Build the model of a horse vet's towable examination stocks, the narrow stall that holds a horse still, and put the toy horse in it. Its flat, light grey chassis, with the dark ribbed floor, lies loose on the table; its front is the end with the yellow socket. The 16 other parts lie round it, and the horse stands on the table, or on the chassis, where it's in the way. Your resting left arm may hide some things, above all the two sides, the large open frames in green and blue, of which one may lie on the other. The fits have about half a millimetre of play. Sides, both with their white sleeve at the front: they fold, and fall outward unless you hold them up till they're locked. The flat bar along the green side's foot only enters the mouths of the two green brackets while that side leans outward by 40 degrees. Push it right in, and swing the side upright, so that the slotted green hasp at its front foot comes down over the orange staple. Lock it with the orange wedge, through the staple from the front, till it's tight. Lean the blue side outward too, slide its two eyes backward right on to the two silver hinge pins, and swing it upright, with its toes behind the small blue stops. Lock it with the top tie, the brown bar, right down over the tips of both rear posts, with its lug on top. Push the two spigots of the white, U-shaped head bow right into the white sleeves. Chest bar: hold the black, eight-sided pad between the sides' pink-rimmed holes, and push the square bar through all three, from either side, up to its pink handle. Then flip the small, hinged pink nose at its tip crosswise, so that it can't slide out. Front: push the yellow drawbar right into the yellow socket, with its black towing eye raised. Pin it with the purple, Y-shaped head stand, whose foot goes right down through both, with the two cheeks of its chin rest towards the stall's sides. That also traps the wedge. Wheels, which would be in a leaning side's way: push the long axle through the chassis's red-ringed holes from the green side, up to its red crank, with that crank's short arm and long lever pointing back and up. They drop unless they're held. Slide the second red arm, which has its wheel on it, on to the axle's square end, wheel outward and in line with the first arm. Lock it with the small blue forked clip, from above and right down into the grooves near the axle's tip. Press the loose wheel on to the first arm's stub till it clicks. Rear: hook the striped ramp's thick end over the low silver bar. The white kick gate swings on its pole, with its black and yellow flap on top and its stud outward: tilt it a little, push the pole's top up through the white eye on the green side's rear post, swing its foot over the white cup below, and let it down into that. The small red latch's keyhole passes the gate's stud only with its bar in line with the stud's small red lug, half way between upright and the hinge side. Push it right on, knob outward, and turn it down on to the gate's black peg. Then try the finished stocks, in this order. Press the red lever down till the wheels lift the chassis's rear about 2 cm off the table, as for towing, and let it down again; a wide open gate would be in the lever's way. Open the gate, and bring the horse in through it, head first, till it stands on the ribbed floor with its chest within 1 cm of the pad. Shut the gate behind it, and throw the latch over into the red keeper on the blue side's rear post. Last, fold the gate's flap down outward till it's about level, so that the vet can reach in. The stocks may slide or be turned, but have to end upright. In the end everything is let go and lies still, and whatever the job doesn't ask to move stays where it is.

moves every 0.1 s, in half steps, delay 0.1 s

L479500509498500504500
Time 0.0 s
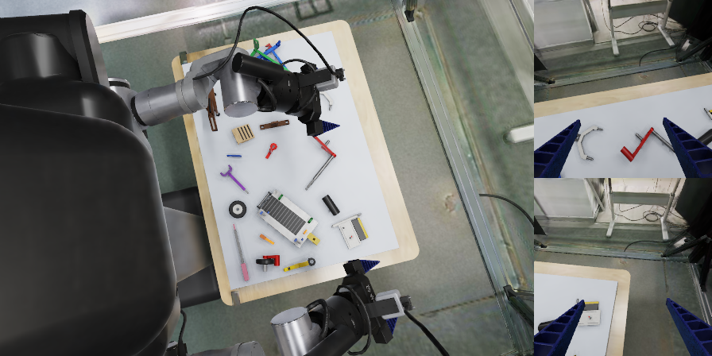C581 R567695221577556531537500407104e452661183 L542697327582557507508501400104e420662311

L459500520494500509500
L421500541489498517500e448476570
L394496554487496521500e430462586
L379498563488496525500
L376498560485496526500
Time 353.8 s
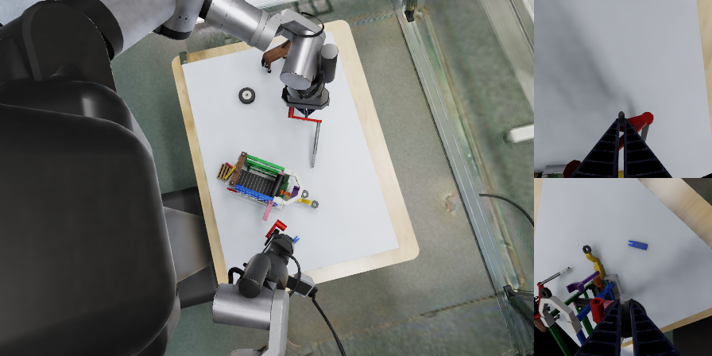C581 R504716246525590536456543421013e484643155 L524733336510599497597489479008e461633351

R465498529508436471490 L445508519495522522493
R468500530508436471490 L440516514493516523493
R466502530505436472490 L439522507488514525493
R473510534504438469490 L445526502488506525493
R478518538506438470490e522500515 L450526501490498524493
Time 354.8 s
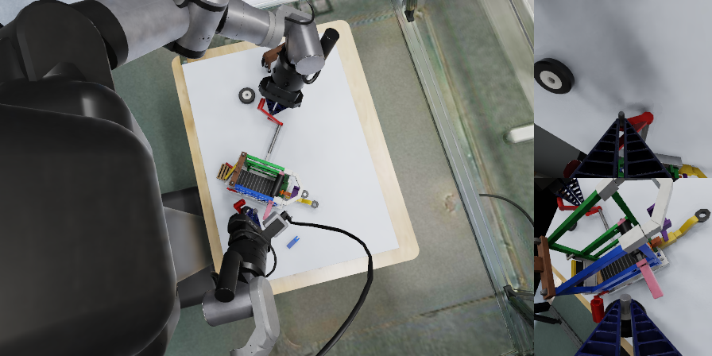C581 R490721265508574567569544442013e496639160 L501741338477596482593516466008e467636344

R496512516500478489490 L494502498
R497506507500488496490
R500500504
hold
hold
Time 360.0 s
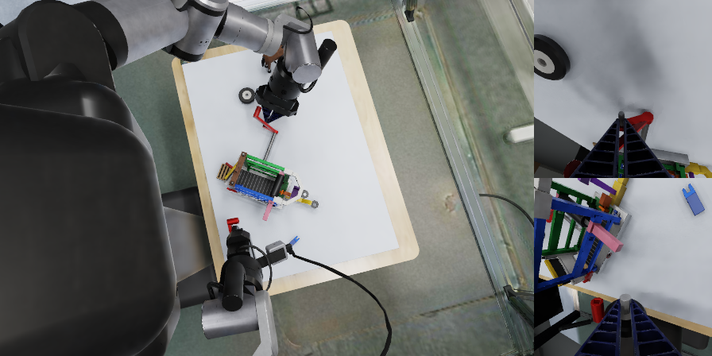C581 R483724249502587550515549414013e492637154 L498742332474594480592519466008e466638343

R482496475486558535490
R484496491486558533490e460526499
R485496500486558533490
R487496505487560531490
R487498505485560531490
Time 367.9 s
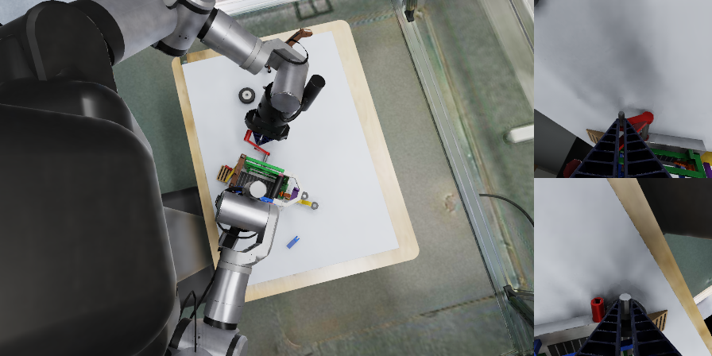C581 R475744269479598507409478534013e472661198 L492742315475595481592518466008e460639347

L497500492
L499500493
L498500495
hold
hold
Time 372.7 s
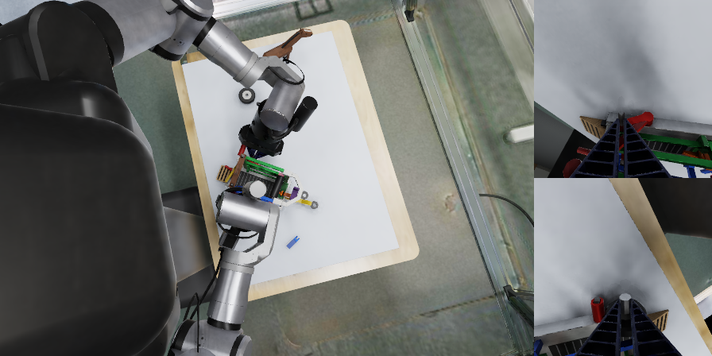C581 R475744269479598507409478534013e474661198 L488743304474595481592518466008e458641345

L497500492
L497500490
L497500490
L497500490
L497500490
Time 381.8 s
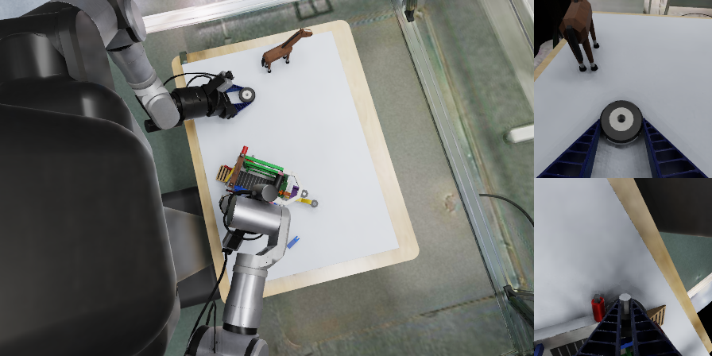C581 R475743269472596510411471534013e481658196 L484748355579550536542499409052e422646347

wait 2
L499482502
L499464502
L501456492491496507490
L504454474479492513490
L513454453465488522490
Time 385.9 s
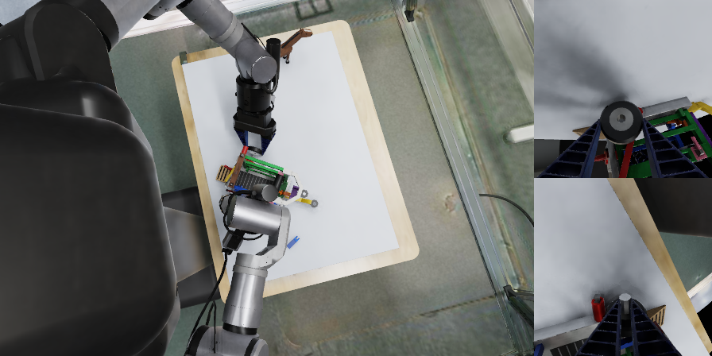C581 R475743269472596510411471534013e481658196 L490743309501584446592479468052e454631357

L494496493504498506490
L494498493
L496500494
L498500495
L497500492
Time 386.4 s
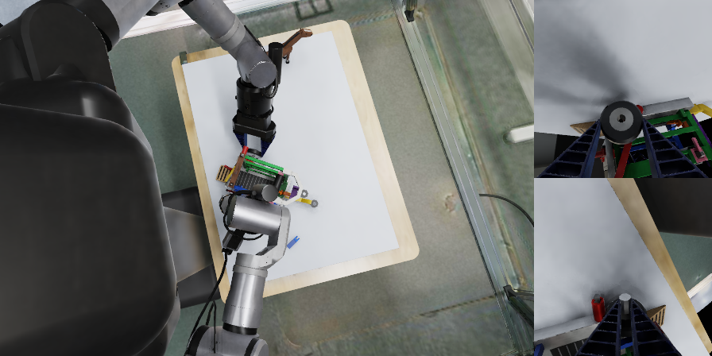C581 R475743269472596510411471534013e481658196 L489742307499585448594482469052e455629357

L495500491
L497498492
L497498492
L497498492
L496498490
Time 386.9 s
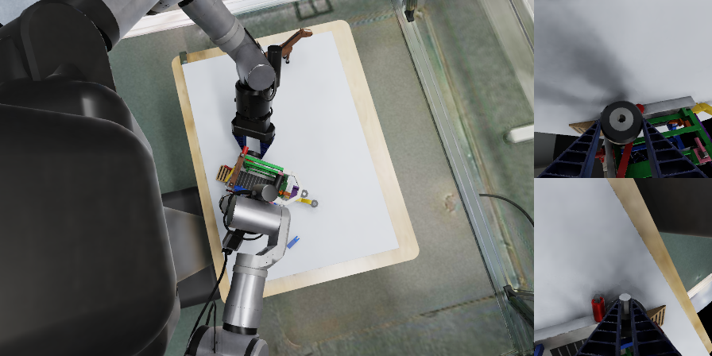C581 R475743269472596510411471534013e481658196 L488743305499586448594482469052e455629357

L496498490
L497498492
L497498492
L497498492
L497498492
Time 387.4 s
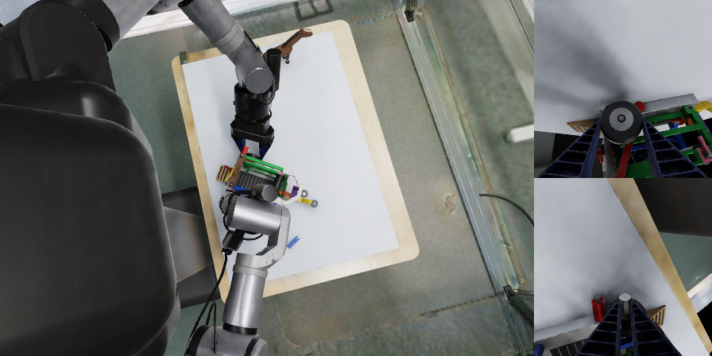C581 R475743269472596510411471534013e481658196 L488742303499586448594482469052e455629357

L497498492
L496498490
L496498490
L497498490
L497498492
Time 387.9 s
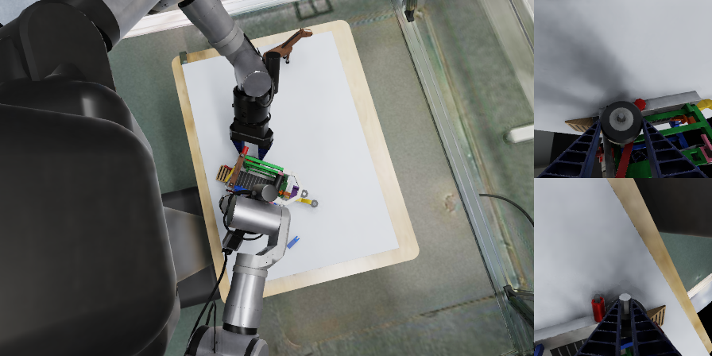C581 R475743269472596509411471534013e481658196 L487742302499586448594482469052e456629357

L496498490
L495498487
L496498490
L495498487
L495498487
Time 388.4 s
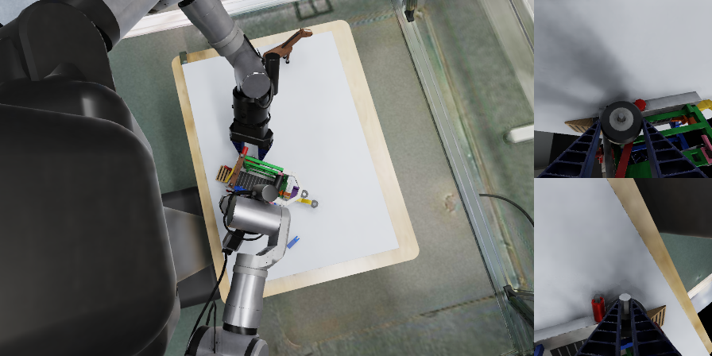C581 R475743269472596509411471534013e481658196 L487743302500586449594482470052e456628357

L493498484
L500500500500500500490
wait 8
L497500497
L498500495
L497500492
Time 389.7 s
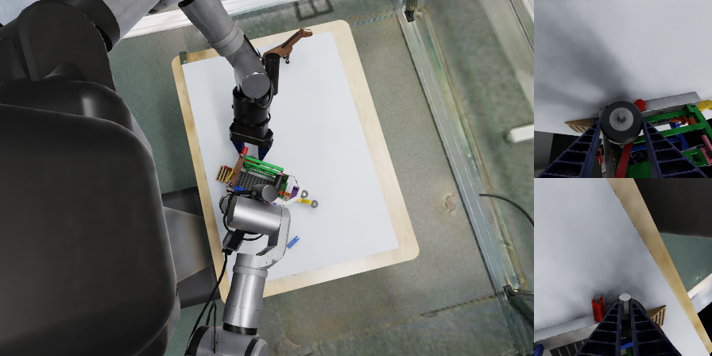C581 R475743269472596509411471534013e481658196 L487743302500586449594482470052e456628357

L497500490
L496500490
L496498488
L496498488
L496498488
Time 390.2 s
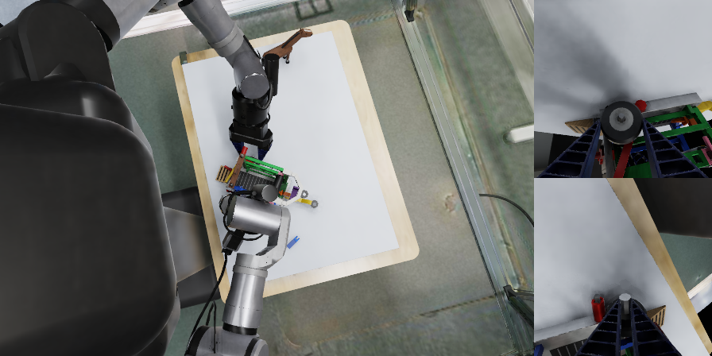C581 R475743269472596509411471534013e481658196 L487743302500586450594482470052e456628357

L496498488
L496498488
L496498488
L496498488
L496498488
L500500500500500500490
hold
L500498500
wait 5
R500500500501500503517
R500500500501500503517
R501500498500500500513
R499502493
R504482491
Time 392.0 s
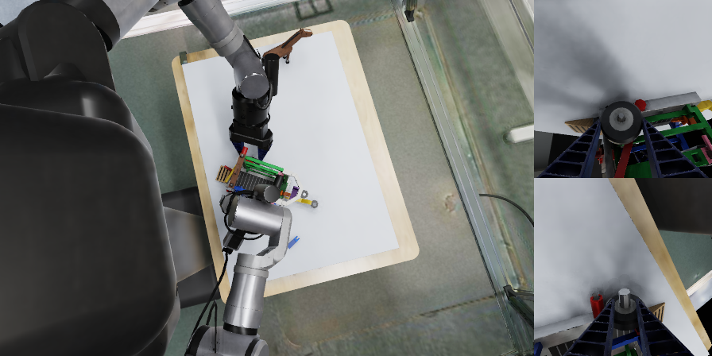C581 R476743270472595511411470534028e482658196 L487743302500586450594482470052e456628357

R507462488e526490483
R513448479505488493500e533486462
R514444471512476487500
R508470458522462479500
R508496449529450471500
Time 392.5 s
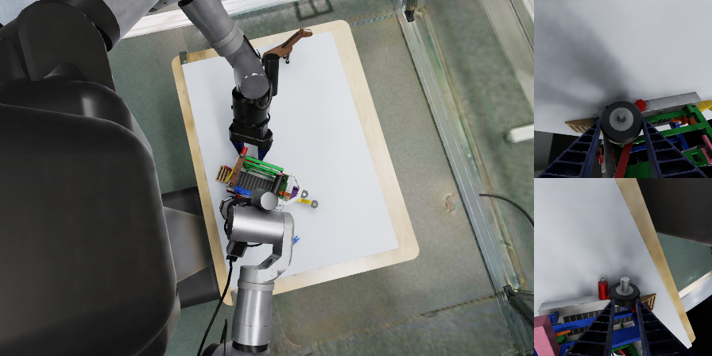C581 R479733267477596515406474521028e486655187 L487743302500586450594482470052e456628357

R500510437524444467500
R502510442521444465500
R505510446517444464500
R511512446513446462500
R513510451508446458500
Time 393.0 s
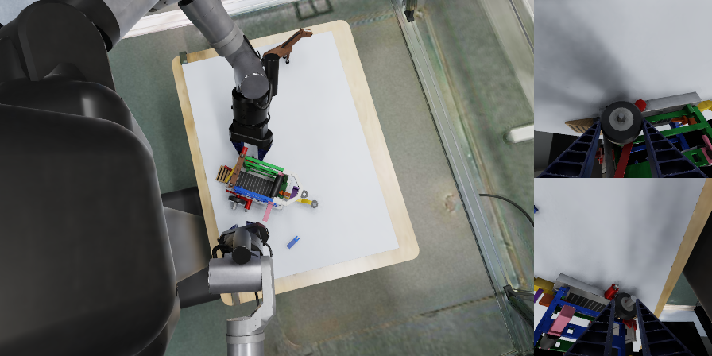C581 R482734255498595530405508469028e487649167 L487743302500586450594482470052e456628357

R516512455505446457500
R516510461502446458500
R521512459498446458500
R524510467496446457500
R528512468495448455500e489490478
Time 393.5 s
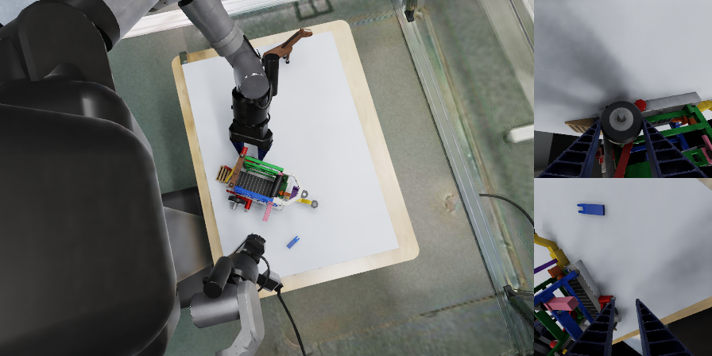C581 R488736246519590539442542430028e488643157 L487743302500586450594482470052e456628357

R530514469490448455500e487494484
R529516466486450455500
R535512473487450453500
R535514473484450455500
R540514477482452454500
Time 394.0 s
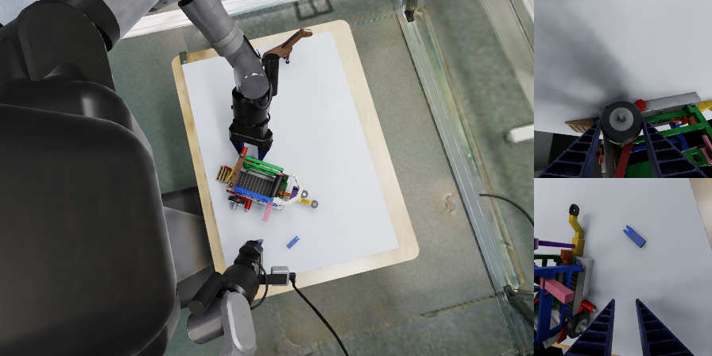C581 R497737242535581546503548412028e487641155 L487743302500586450594482470052e456628357

R544512483480452453500
R543512489478452452500
R545510490478454452500
R543510489479460457500
R543510489478466459500
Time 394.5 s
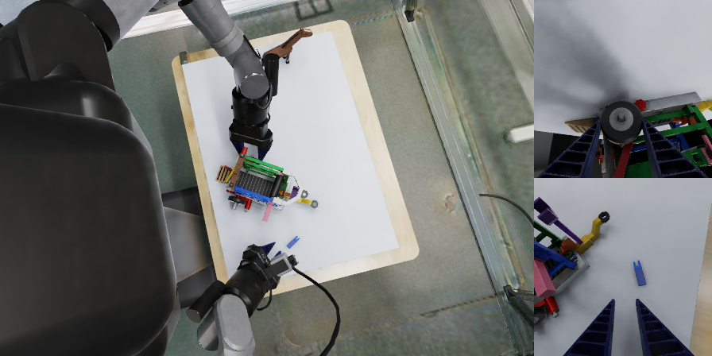C581 R507739240547571552557521420028e490642158 L487743302500586450594482470052e456628357

R533508492484478470500e491512507
R525508491489490480500e485510500
R515506491495498491500
R507502494
R503502493
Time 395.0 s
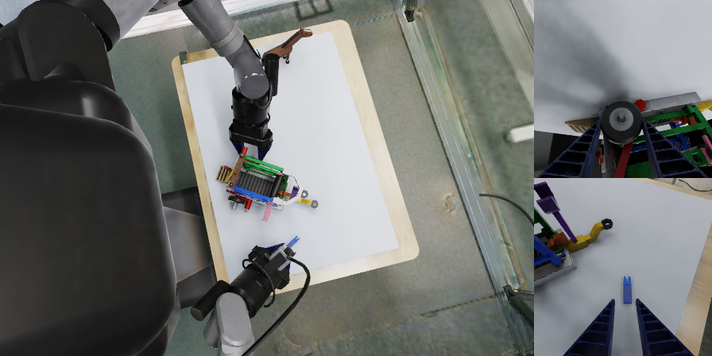C581 R513740240553567553570501429028e490643159 L487743302500586450594482470052e456628357

R504502491
R504502491
R504502491
R503500493
R502500496
hold
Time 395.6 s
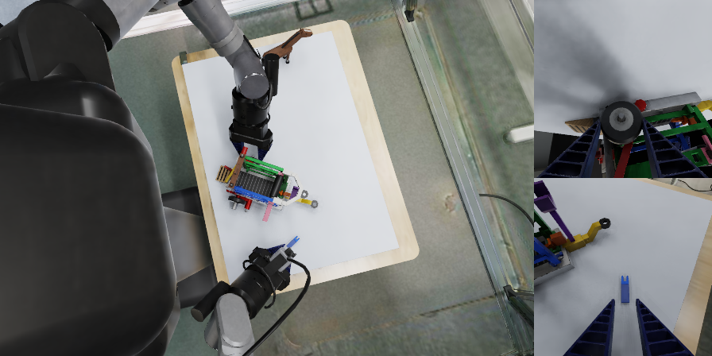C581 R514741239553567552570501428028e490643159 L487743302500586450594482470052e456628357

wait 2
R500506500
R501512503
R502514505
R504512506
R503508503
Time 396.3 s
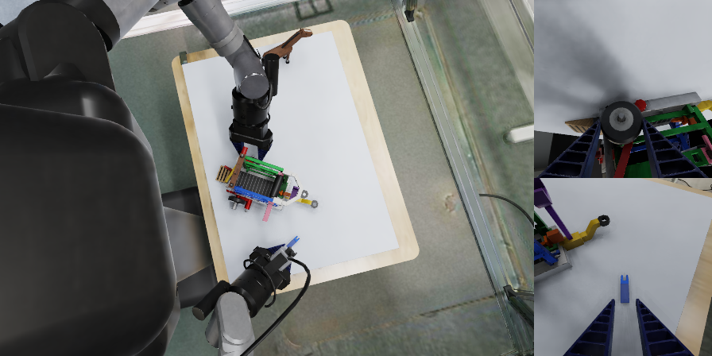C581 R514743240553567552570500428028e489644160 L487743302500586450594482470052e456628357

R501510503
R503512503
R503514503
R505514504
R503514503
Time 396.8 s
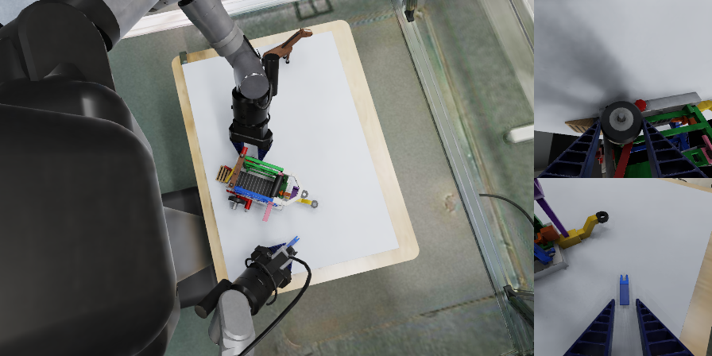C581 R515746240553567552570500428028e489646162 L487743302500586450594482470052e456628357

R503512503
R501510503
R503510503
R501506503
hold
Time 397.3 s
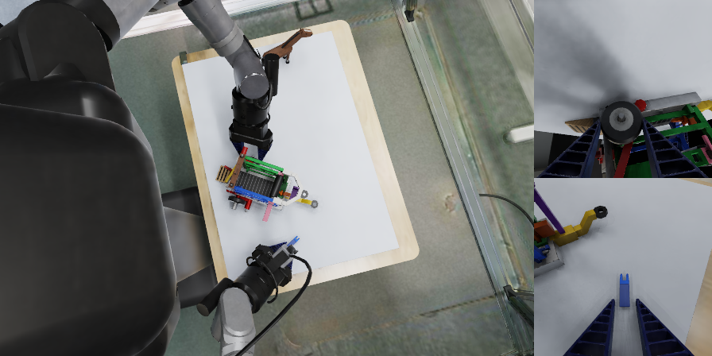C581 R516748241553567552570500428028e488647164 L487743302500586450594482470052e456628357

hold
hold
hold
R502500501498500499472
R502500501499500497472
R501498503501500498485
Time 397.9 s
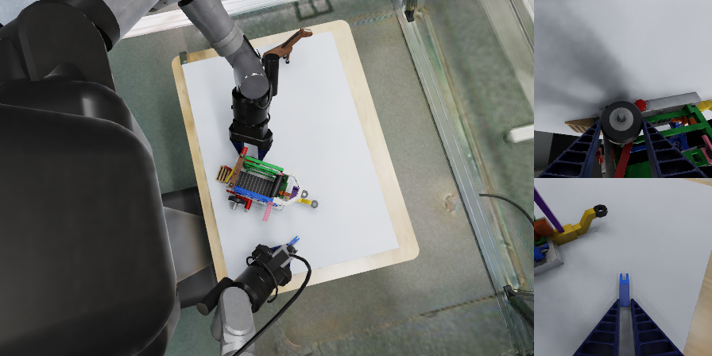C581 R516748241553567552570500428014e488647164 L487743302500586450594482470052e456628357

R498500499500502500489
R501500498500502500489
R499500502499500502489
hold
hold
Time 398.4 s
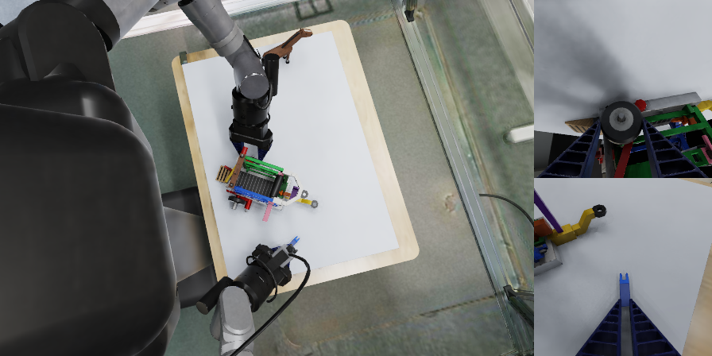C581 R516748241554567551569499428012e488647164 L487743302500586450594482470052e456628357

hold
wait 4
R500478500
R500454500
R484454502510522517490
R465466501520542536490
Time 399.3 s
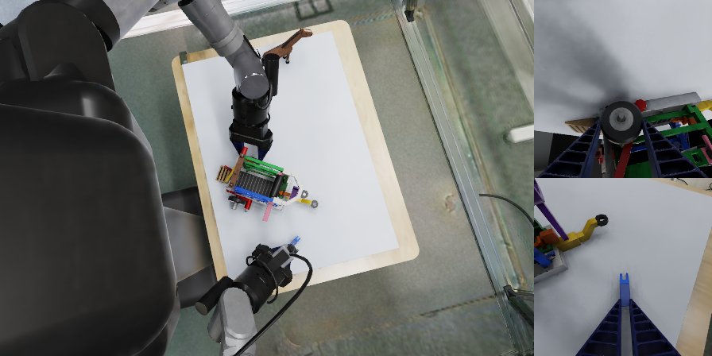C581 R515743241553568550567502426012e489645162 L487743302500586450594482470052e456628357

R455474499523548544490
R458480498523550544490
R457482500522552546490
R458484498522552546490
R461484501523552544490e467498474
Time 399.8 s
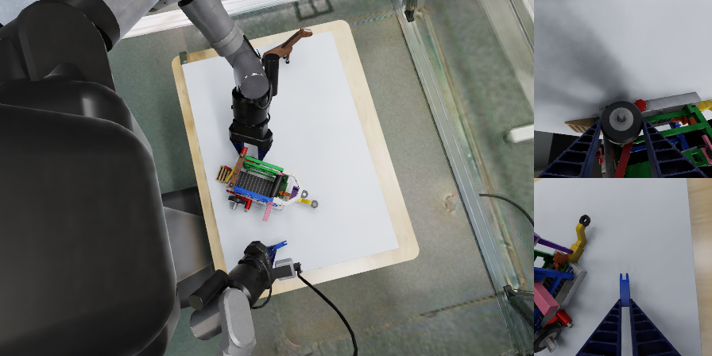C581 R504738240544579542520537409012e486643156 L487743302500586450594482470052e456628357

R462488504523550544490e464500477
R469492511525552545490
R476498516523552544490
R476498521522552546490
R476498523522552546490
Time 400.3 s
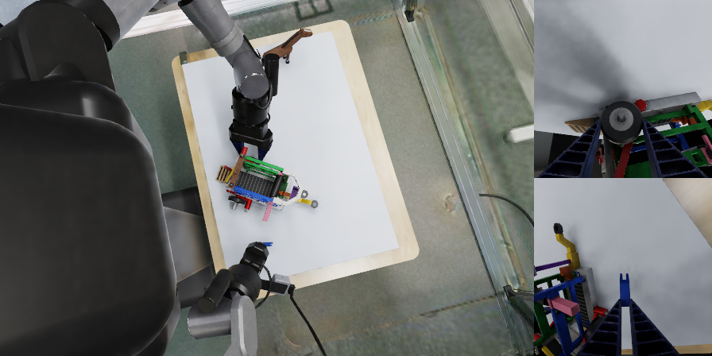C581 R494736242529586543459551424012e479643152 L487743302500586450594482470052e456628357

R479500520521550543490
R477502519521550545490
R479502524522552546490
R484502528523552544490e462516504
R489504532521552545490
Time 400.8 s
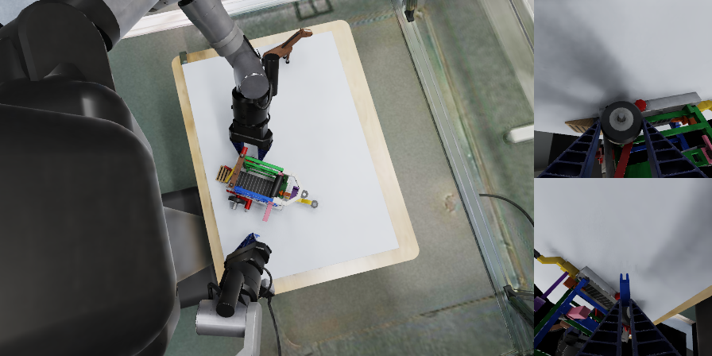C581 R488735249513585551413535465012e474645152 L487743302500586450594482470052e456628357

R494504536521552545490
R494502541522552546490
R491504537522552546490
R495504535518546540490
R494504530515542536490
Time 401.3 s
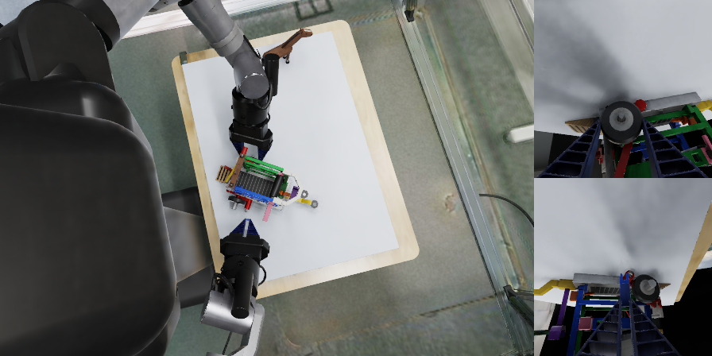C581 R485735260506577564401496513012e466649155 L487743302500586450594482470052e456628357

R500504526513530527490
R503504519508520518490
R503504508503510508490e487508510
hold
R501504498
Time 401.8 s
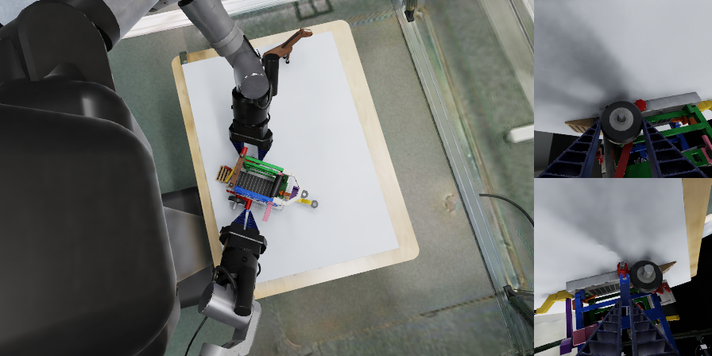C581 R485735265506572569408478531012e462652158 L487743302500586450594482470052e456628357

hold
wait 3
R500504500499500502490
R502504501500500504490
R502504501
R503506497501500503490
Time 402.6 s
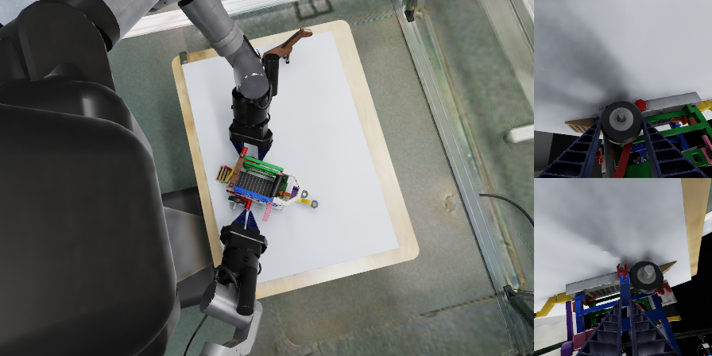C581 R485736265505572569408476532012e463652159 L487743302500586450594482470052e456628357

R501506498500500504490
R503506497
R501504498501500503490
R501504498
R501504498
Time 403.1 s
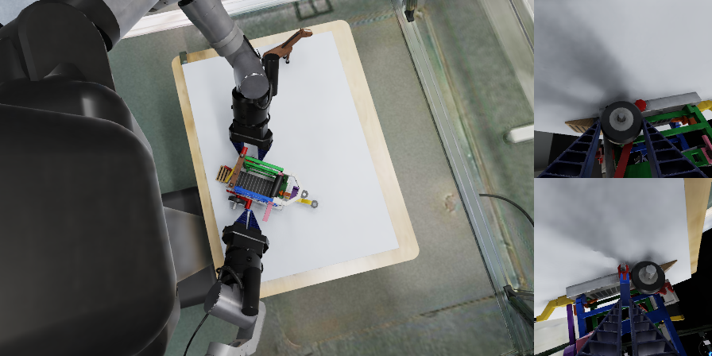C581 R486736265503571570409472532012e466652159 L487743302500586450594482470052e456628357

hold
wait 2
R498504499
R498508499499498502490
R498506499
R503502499
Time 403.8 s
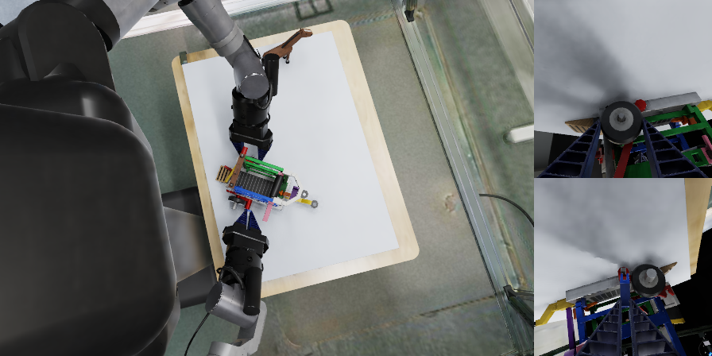C581 R486737265502572570409472531012e467652159 L487743302500586450594482470052e456628357

R501504498
hold
R499504502
hold
hold
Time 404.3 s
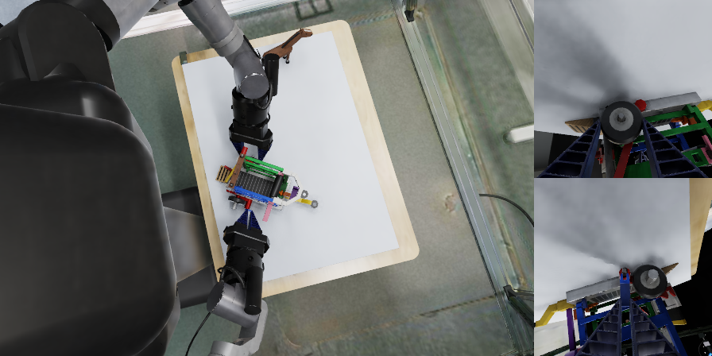C581 R486738265502572570409472531012e468652160 L487743302500586450594482470052e456628357

hold
R499502502
hold
R499502502
hold
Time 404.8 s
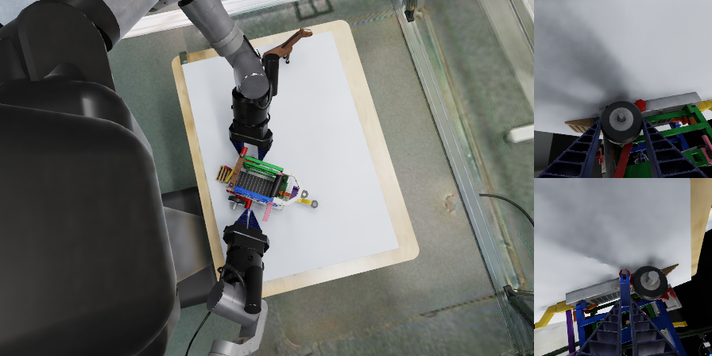C581 R486739266502572570409472531012e468652160 L487743302500586450594482470052e456628357

R499502502
R501502503
R501502503
R501502503
hold
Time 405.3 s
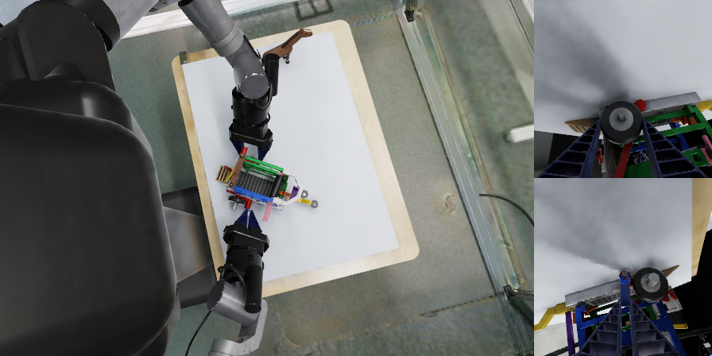C581 R486739266501572569409472531012e468653161 L487743302500586450594482470052e456628357

R501500503
hold
hold
R501500503
hold
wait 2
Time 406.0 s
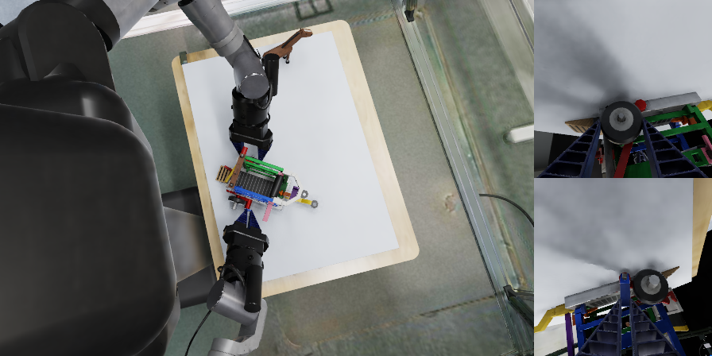C581 R486740266501572569409472531012e468653161 L487743302500586450594482470052e456628357

hold
R501500503
R500500500
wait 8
R499502497
R499506497
R496508498
R498506499
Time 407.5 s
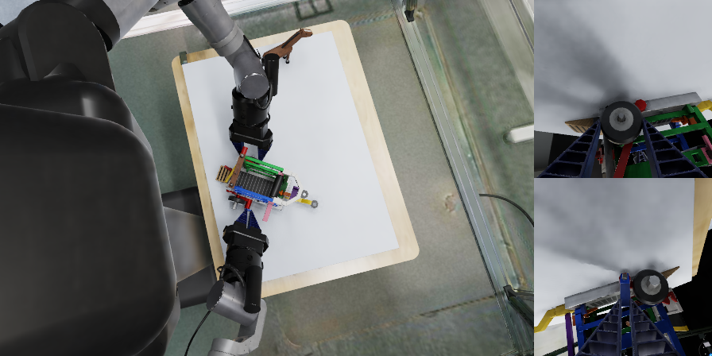C581 R485740266502571570409472531012e469653161 L487743302500586450594482470052e456628357

R499506497
R497504497
R497502497
R497502497
R497504497
R497508497
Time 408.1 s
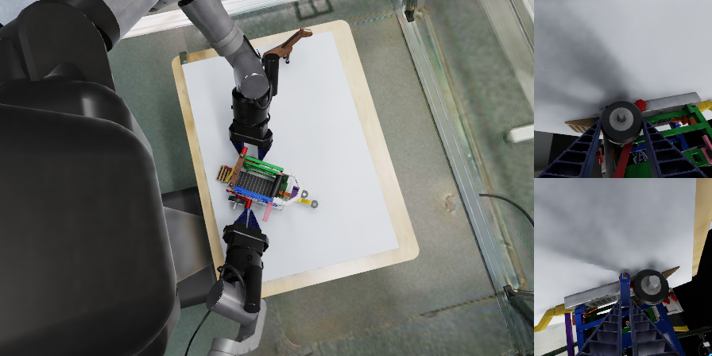C581 R486740266502571570409472531012e469653161 L487743302500586450594482470052e456628357

R496510498
R500500500500500500490
R500500500
hold
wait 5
L501500503
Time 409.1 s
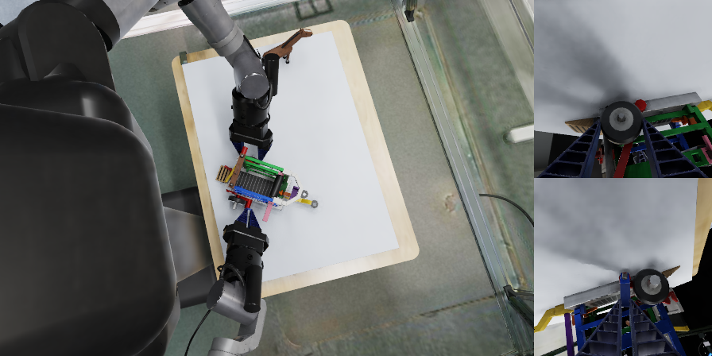C581 R486740266502571570409472531012e469653161 L487743302500586450594482470052e456628357

L501500507
L503500508
L503502510
L503502510
L501500507
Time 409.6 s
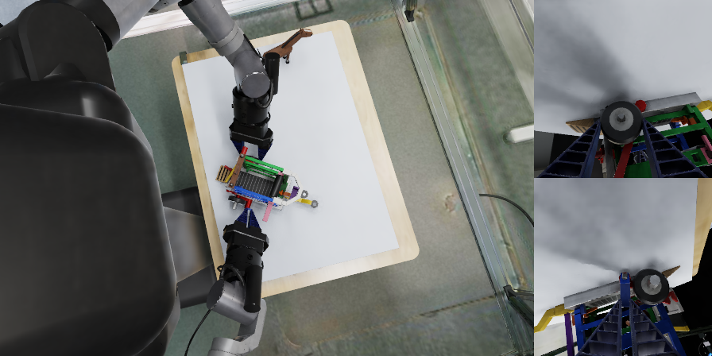C581 R486740266502571570409472531012e469653161 L487743302500586449594482470052e456628357

L502500505
L502500505
L502500505
L502500505
L502500505
L502500505
L501502507
L503502510
L501502507
hold
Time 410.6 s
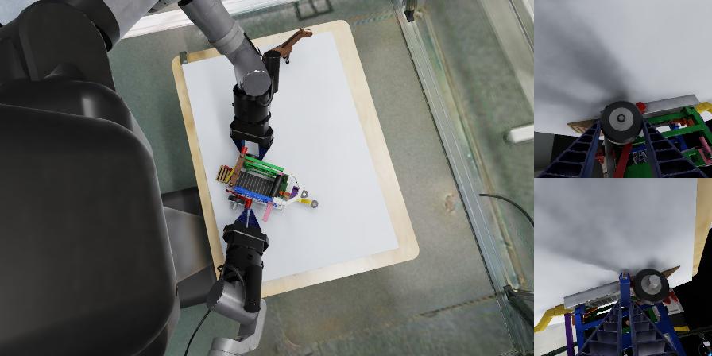C581 R486740266502571570409472531012e469653161 L488743304500586450594482470052e456628357

hold
hold
R500500500500500500514
R500500500500500500508
R500500500500500500505
hold
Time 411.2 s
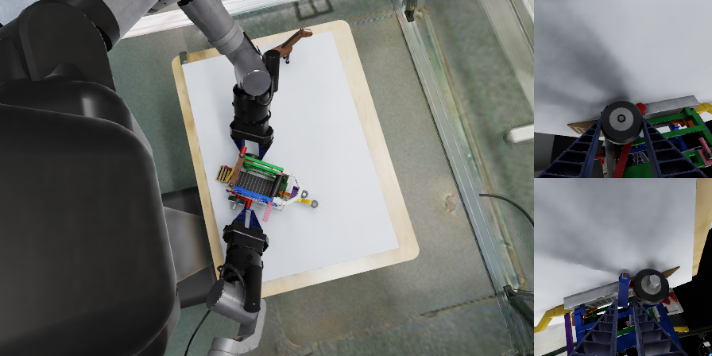C581 R485740266502571570409472531020e469653161 L488743304500586450594482470052e456628357

R501490492
R501480481
R501464477
R498452478
R500458485
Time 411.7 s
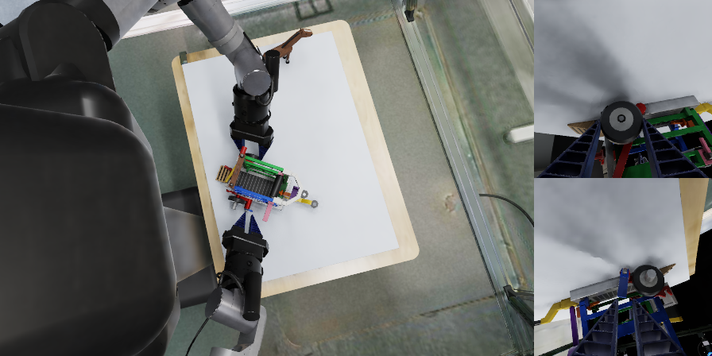C581 R485736262502572570409472531020e468650157 L488743304500586450594482470052e456628357

R501468492
R501484498
R501492503
R501498503
hold
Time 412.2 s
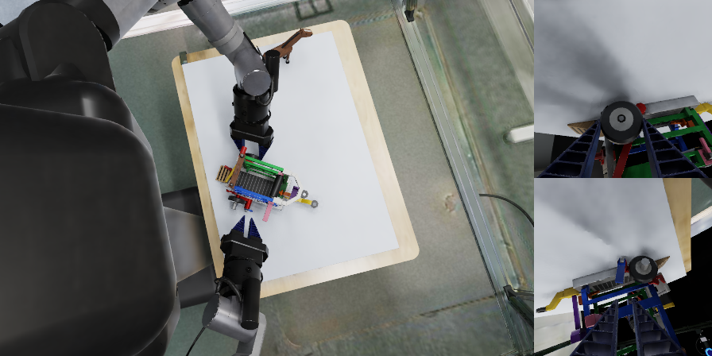C581 R485731260502572570409472531020e466648153 L488743304500586450594482470052e456628357

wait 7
L499500497
L500500496
L498500495
L499498493
L499498493
L499498493
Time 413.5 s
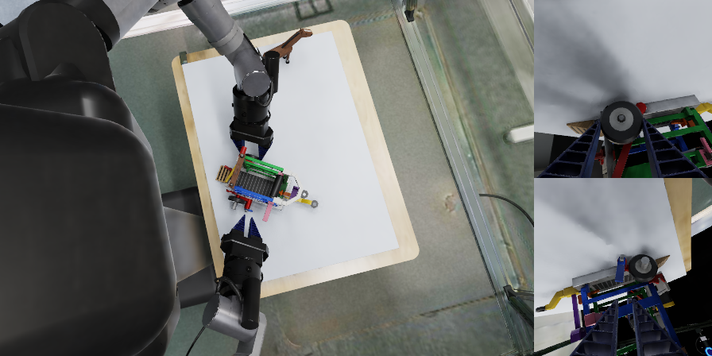C581 R485731261502571570409472531020e466648153 L487743303500586450594483470052e456628357

L498500495
L498500495
L498500495
L499498493
L499498493
